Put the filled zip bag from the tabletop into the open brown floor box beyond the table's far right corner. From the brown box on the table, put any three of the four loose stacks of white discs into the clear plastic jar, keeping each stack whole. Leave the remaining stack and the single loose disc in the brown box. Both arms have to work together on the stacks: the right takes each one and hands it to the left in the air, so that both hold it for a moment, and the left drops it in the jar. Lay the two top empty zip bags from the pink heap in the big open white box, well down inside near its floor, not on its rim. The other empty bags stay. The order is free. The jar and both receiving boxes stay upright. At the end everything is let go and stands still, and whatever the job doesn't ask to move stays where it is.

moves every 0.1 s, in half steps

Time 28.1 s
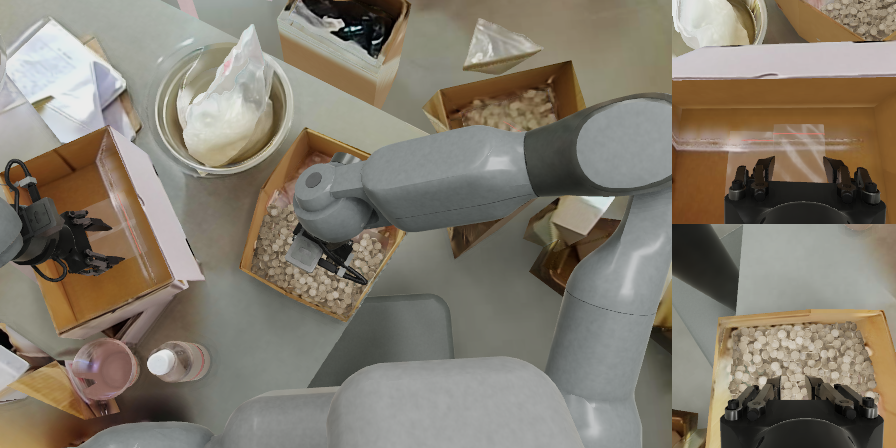C578 R494780291494599492412499548029e576654300 L410773296529595513542500409056e379648217

R466584480492502500500e461584537 L499554496
R483570487e482574526 L501528498500502500514
R490560485 L502510499500502500513
R494534490 L501500502500500500510
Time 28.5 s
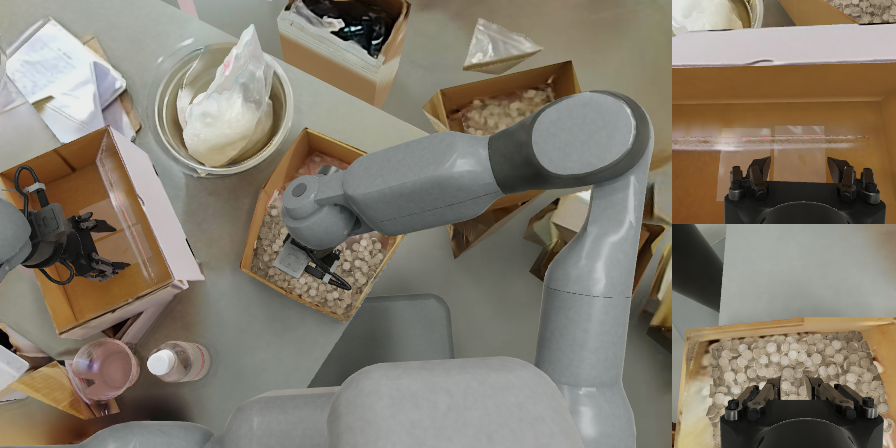C578 R490793289494599489412500548029e571666305 L410778296529595513541500409067e377652219

R500514494
hold
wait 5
R502512499
R507522498
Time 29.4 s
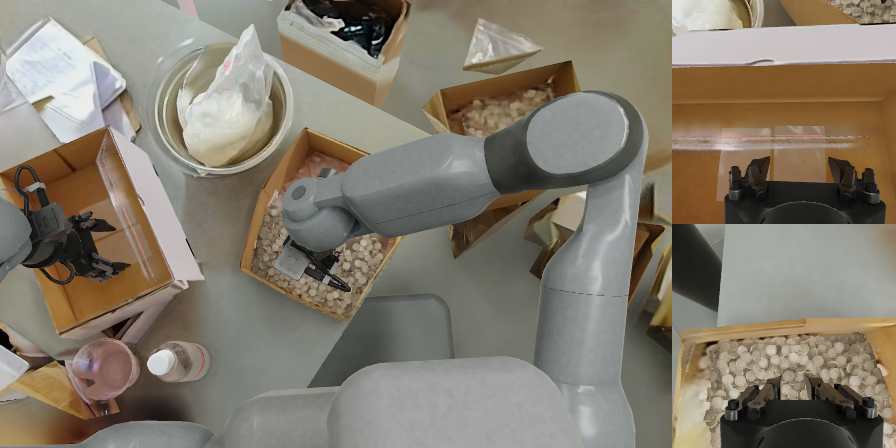C578 R490795289494599489412500548029e570668306 L410779296529595513541500409068e377652219

R507524496
R505520495
R501518496e507528506
R501518496e509532507
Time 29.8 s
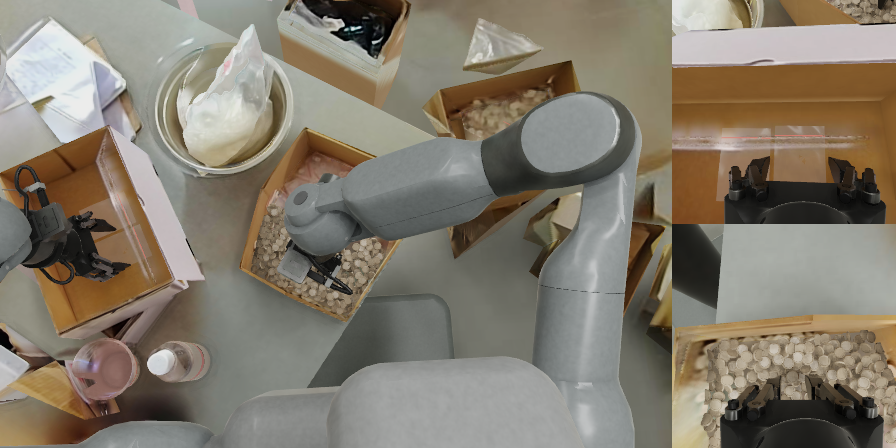C578 R491799288494599489412500548029e570671307 L410779296529595513541500409068e377652219

R499510496498502501479
R501502498500502500479
R500498500500500500486
R500498500500500500495
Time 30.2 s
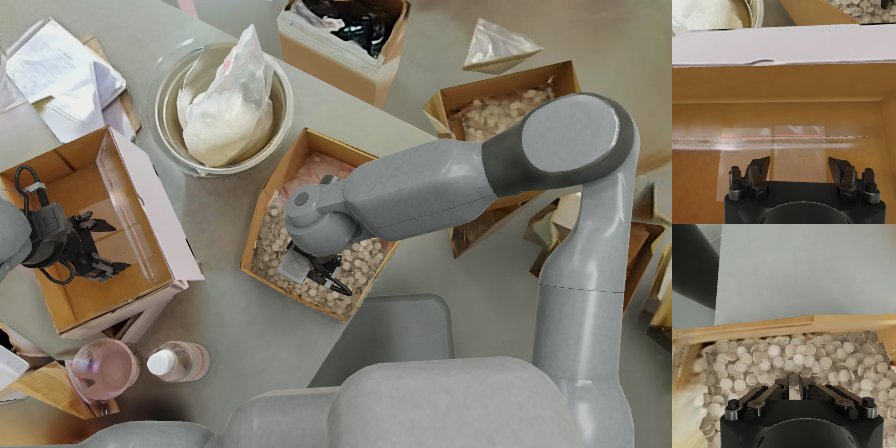C578 R491800288494599489413500549014e571673307 L410779296529595513541500409068e377652219

R501498498500500500495
R501498498500500500495
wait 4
R500480500 L500480500502502494494
R500458500 L502462501503506488494
R491440502500498506490 L496438505506508485500
R483434502503494511490 L496424505505508481500
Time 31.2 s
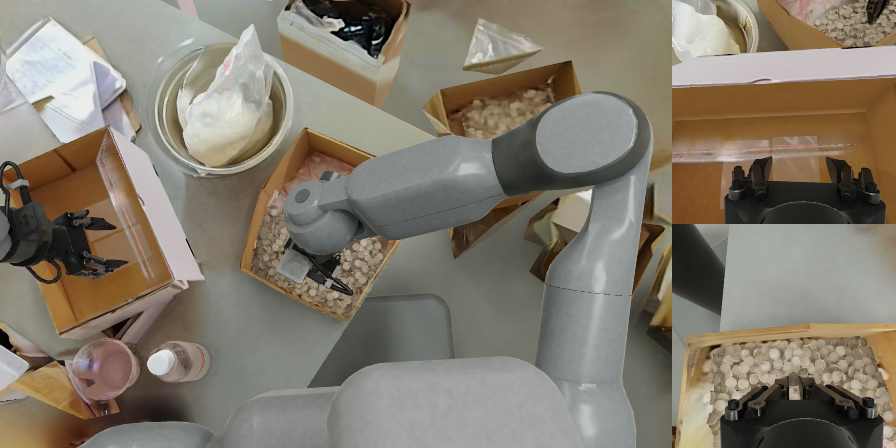C578 R489792287492599489412498547014e574669306 L412769296540591513537497407063e378649215

R473432499506488522490 L498406506506510477493
R464432496508482531490 L502396507509512474493
R462432496509480536490 L516400502510514470488
R458432495508480538490e576504479 L531410494509514467491
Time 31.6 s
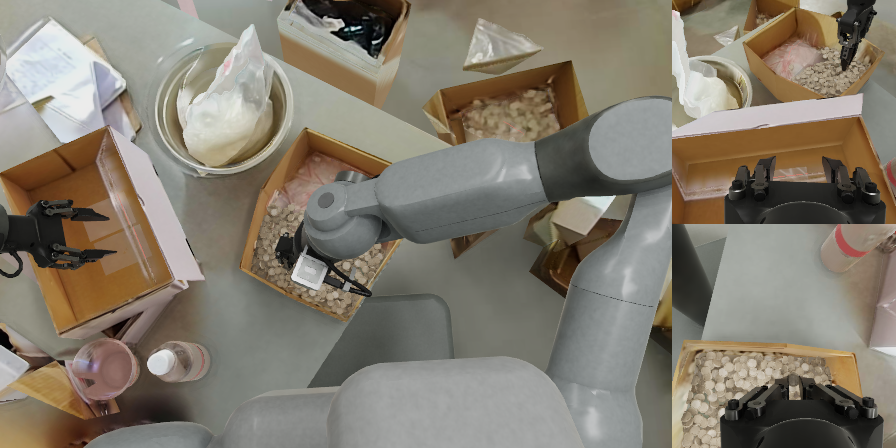C578 R481779286471596492409476534014e585665302 L416749296560579512526495404052e379648209

R460430493508480538490e576510479 L555430482509514467488
R460432493508480539490 L571446476511514468492
R462432494508480539490 L592466465508516469488
R466430497506482537490 L600480459507516469491
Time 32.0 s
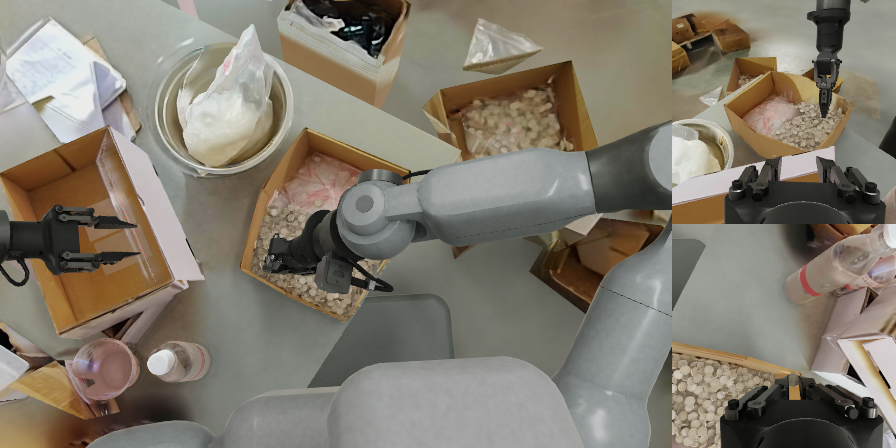C578 R472765284447584491416449517014e598667298 L431739291577562510515497401039e378651204

R469430498506482537490 L605486456507516469494
R471428498508480538490 L603490458506514471500
R479434500507482535490 L594500468504510478500
R483438502506484531490 L583508477502508486500
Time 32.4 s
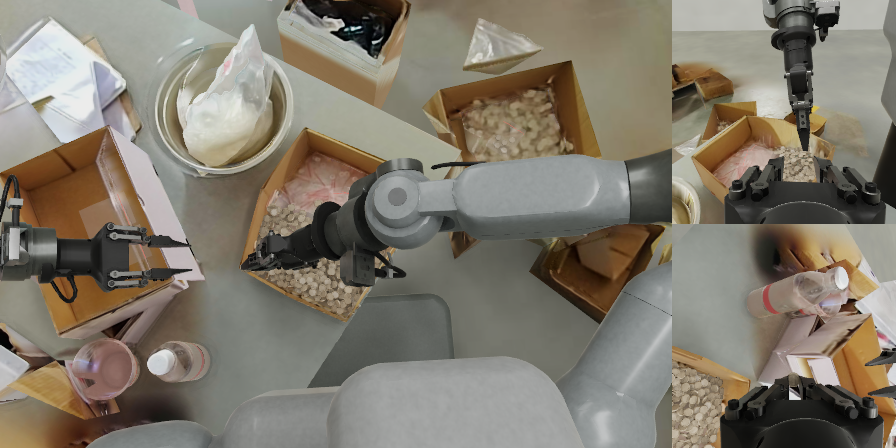C578 R466752283431571487428430503014e608670294 L448737285587548506507499400035e376656203

R489452503504488524490 L572518487502504492500
R490462506503492519490 L566524493e490522520
R496482507502498509490 L553522496e491520518
R500496506 L541516495
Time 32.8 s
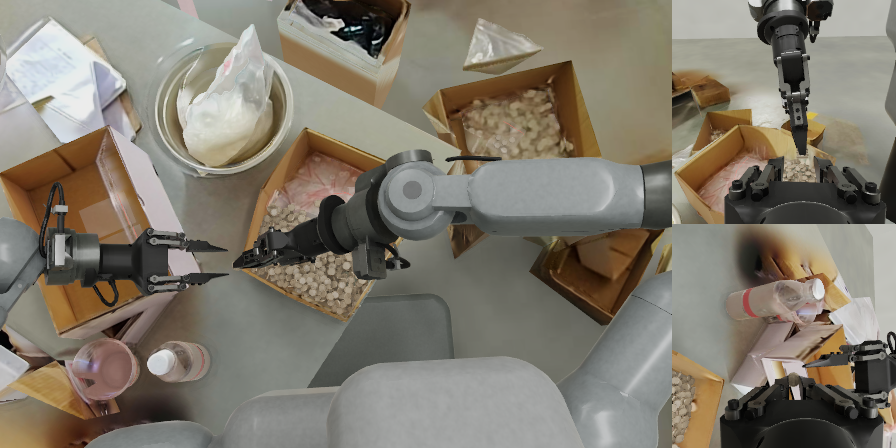C578 R464744283423561483438421497014e612672292 L462742284589545505506500400035e374661207

L532514498
L532514498
L519506497
L509500496
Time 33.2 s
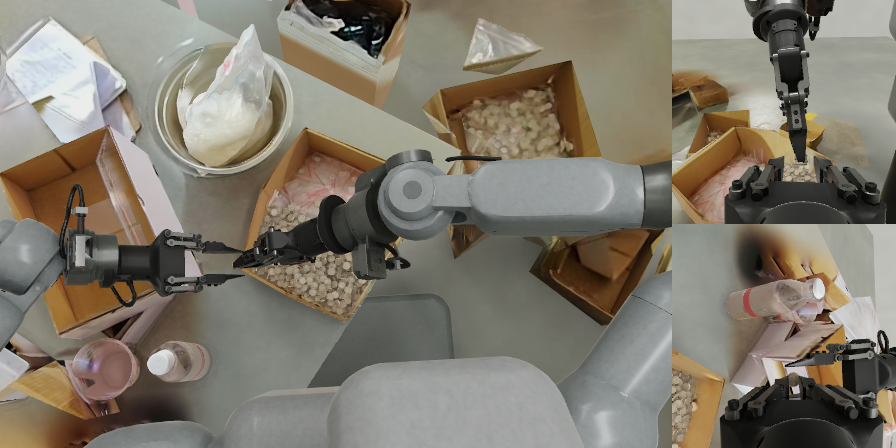C578 R464744283423561483438422497014e612672292 L466744284589545505506500400035e373665208

hold
hold
L497500497500502500487
L493500494499502502487
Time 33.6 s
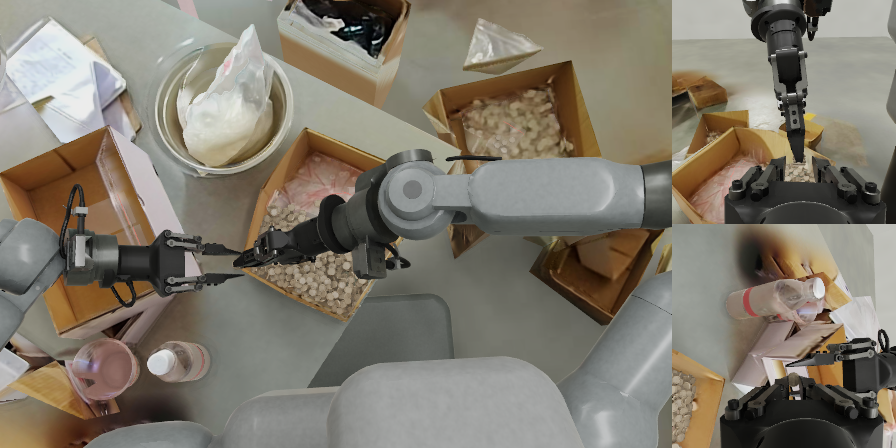C578 R464744283423562483438422497014e612672292 L466744283589545504505500400028e373665208

L495500496499500502476
L498500499500500500483
L500500500500500500490
L501500498500500500495
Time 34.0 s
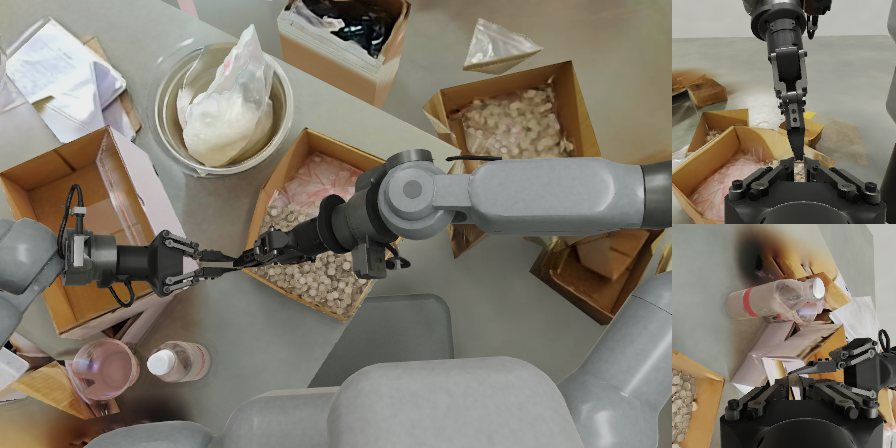C578 R464744283423561483438422497014e612672292 L466744283589546504505500400013e373664208

L501500498500500500495
L501500498500500500495
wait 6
R500500500500500500520
R500500500500500500520
R500500500500500500516
R500500500500500500505
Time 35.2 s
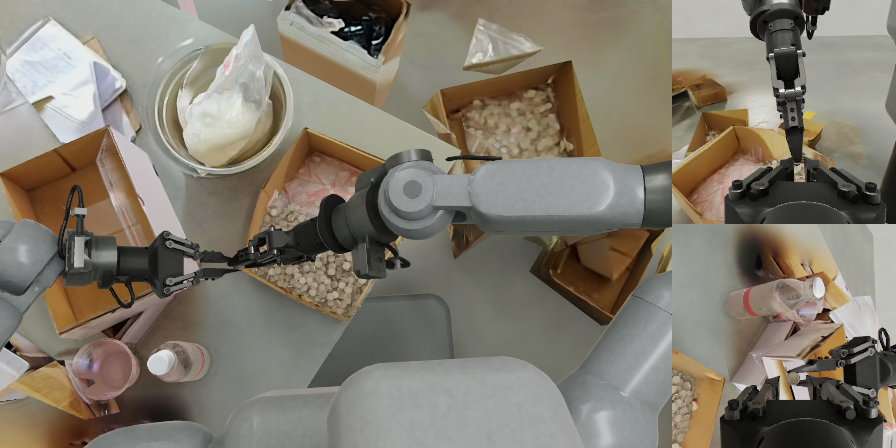C578 R464744283423561484438422497032e613672291 L466744283589546504505500400013e373664208

hold
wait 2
R512490501
R526480505
R539484509499502496500 L477494500
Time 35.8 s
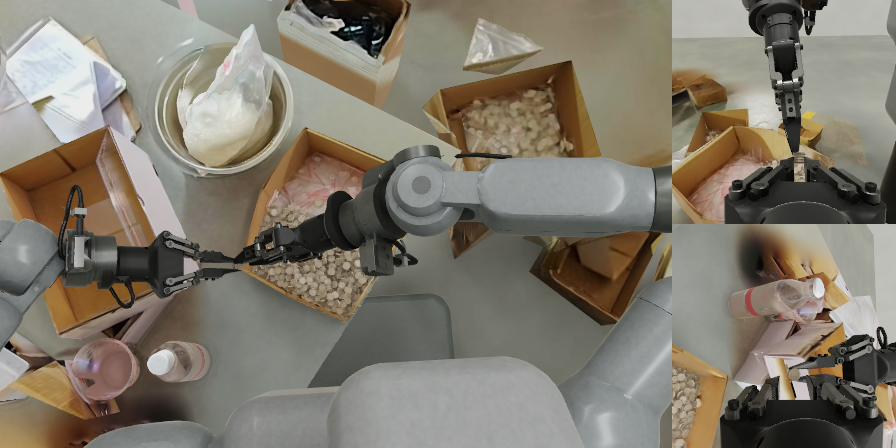C578 R468742284423562484437422498032e615671289 L465743283589545504505499400013e374663207

R545494508498506491500 L455488498
R544516506497512481500 L427486493498496506490
R541536503493516471500 L412486480497492510490
R534546497492516469500 L408492466494484523490
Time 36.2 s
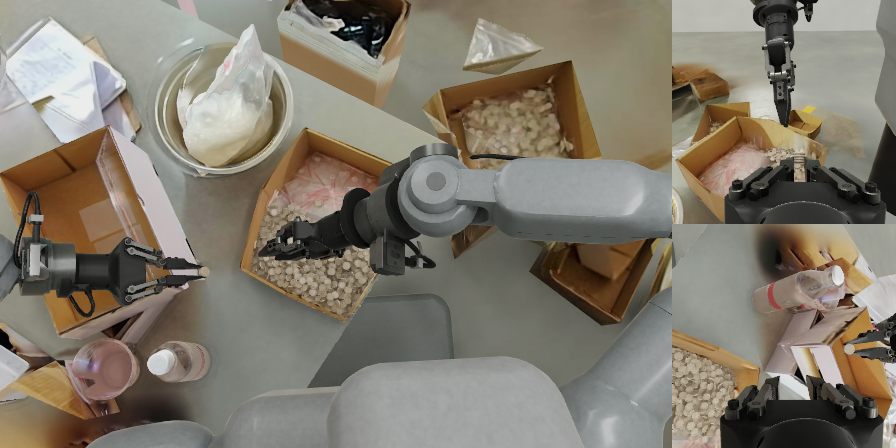C578 R477747287432573489426433508032e617668287 L451740279586550506508498400013e380650202

R532552496494516469500 L411500453489476534490
R533554494494514469500 L421500441488474536490
R535556493493514467500 L425502434488474536490
R534556497493514467500 L423502433488474536490
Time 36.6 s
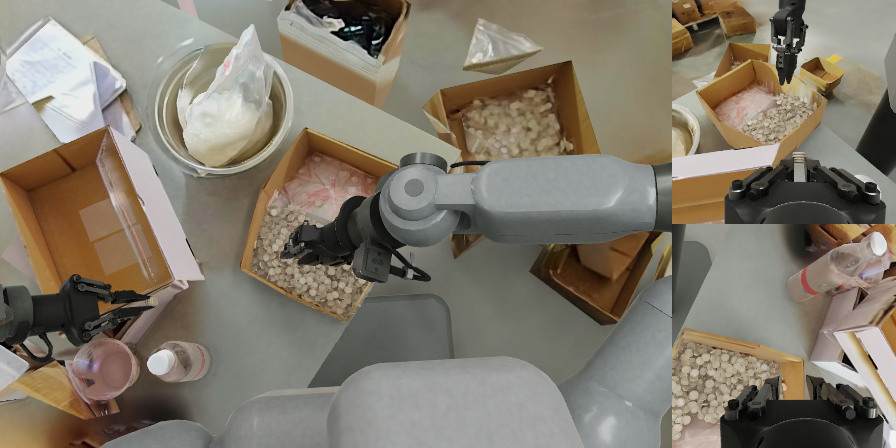C578 R484758287449586492415452521032e610663290 L433740268568572516527495404013e399628191

R533554501493516467500 L423500433488474536490
R533554501492516469500 L426504436488474536490
R532556498492514469500 L430508439488474536490
R534558499493516467500 L438522446488474536490
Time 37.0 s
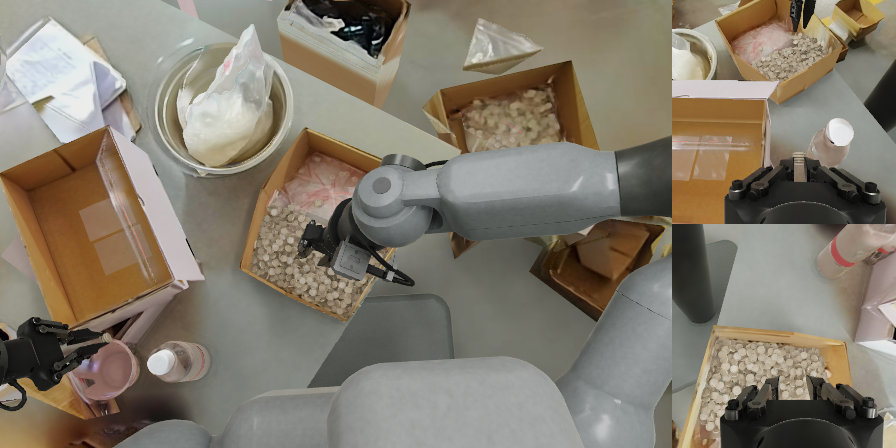C578 R492769289469595493410474535032e600660295 L417742255542588519546497411013e417617184

R532558498493516467500 L445532452488474536490
R528556497492514469500 L458564455491486518490
R524556496491514471500e432514529 L464594459496496505490
R518554495494510478500 L479608471
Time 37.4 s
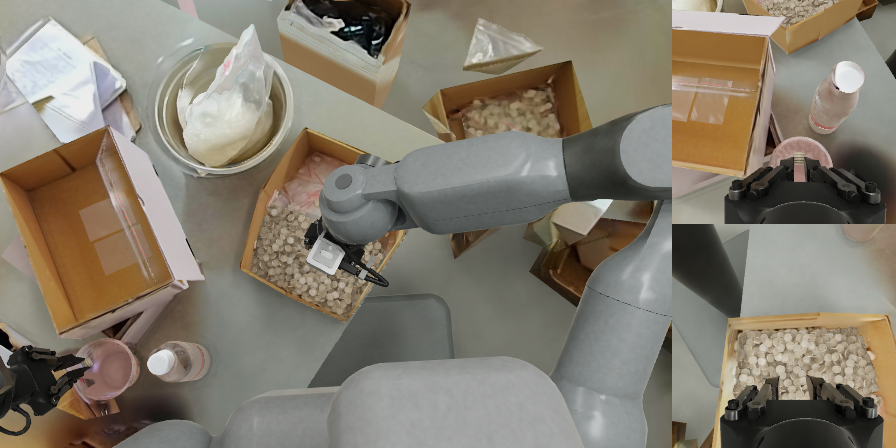C578 R498779290489599490412494547032e588661300 L407756248528594519554501416013e416617186

R514552494496506484500 L492606485
R512554495498502491500 L498586491
R508558494 L498568493
R504554493 L497536497498498499514
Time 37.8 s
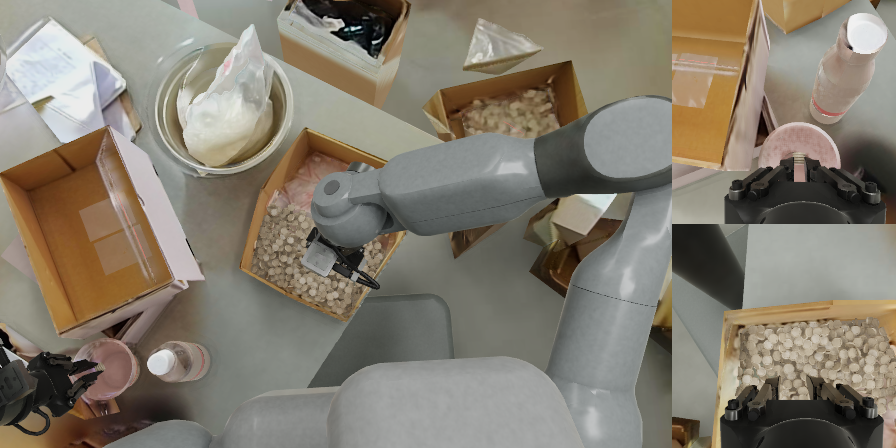C578 R499789290493599490413499549032e583666303 L407772246529594519554500416013e402624191

R504548493 L499512496498498499514e492502514
R502528494 L496500499499500502511e501494511
R500510494
R499502498
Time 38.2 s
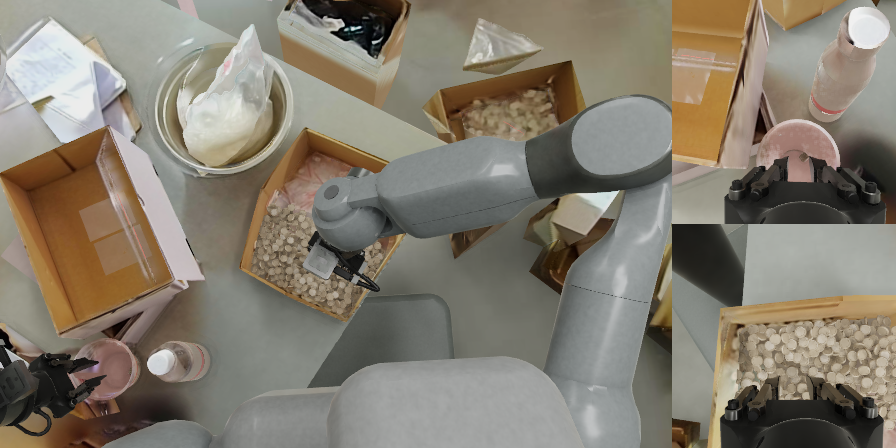C578 R500794289494599490413500549032e582669304 L406773246529594518555500416025e402624192

hold
hold
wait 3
R497512495
R498522493
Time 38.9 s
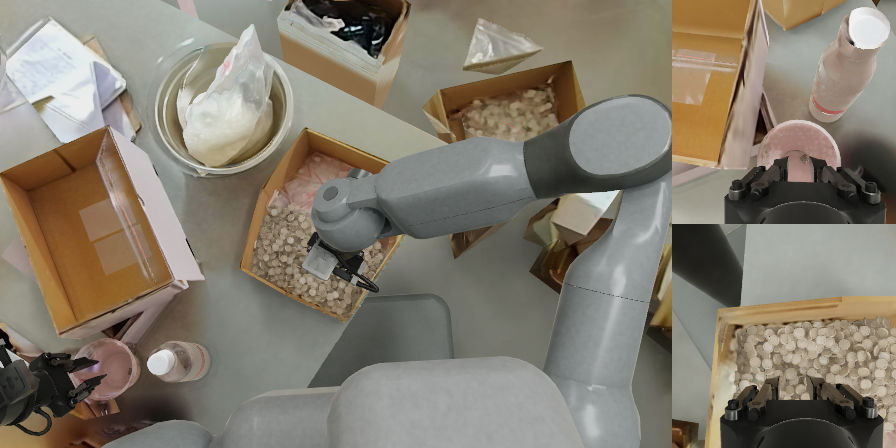C578 R499795289494599490412499548032e581669305 L406773246529594518554500416025e402624192

R500524492
R502520494
R501518496
R501518498
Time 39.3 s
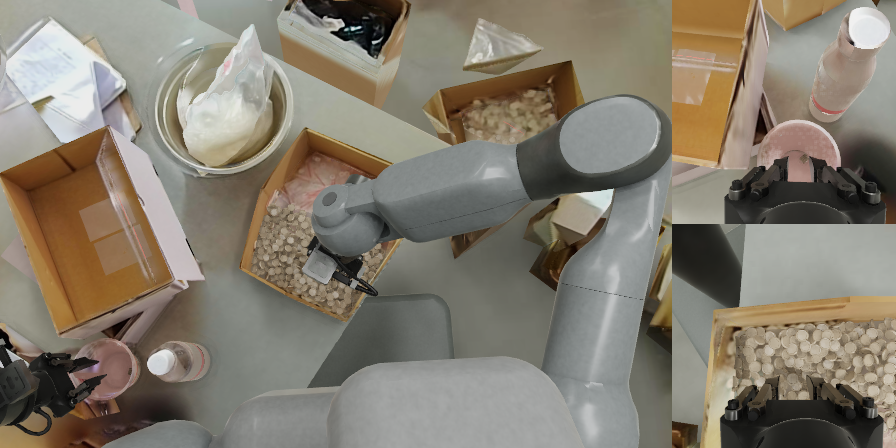C578 R499799288494599490412500548032e580672305 L406773246529594518554500416025e402624192

R501512498498500499476
R501504498498500499476
R500500500500500500484
R501500498500500500495
